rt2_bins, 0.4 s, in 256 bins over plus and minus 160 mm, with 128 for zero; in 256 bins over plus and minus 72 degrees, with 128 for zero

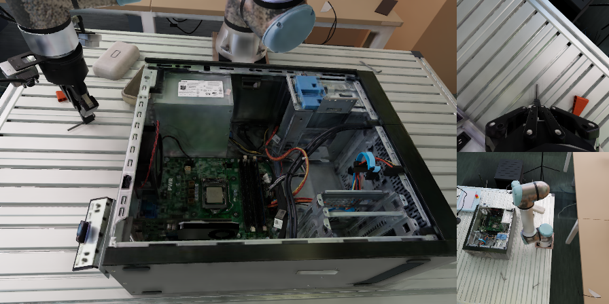R 298 -363 18, 0 1 -100, -73 -68 0, 2. Camera 735 -123 484, -59 11 -80, 5 99 10

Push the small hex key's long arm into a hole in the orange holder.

0 128 129 128 128 128 68 255
